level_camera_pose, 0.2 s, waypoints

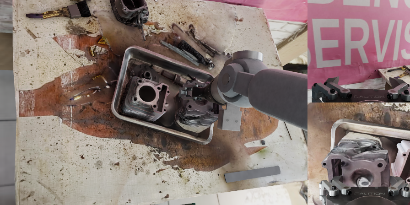R 403 720 348, 14 95 30, -99 13 4, 91. L -349 594 226, 15 25 96, 99 -1 -16, 101. Camera 847, 33 86 38, 93 -36 0
R601680337514595530401513504091 L413648306515525596599499484101

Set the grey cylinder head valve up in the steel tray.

R599678340514594532401513505051
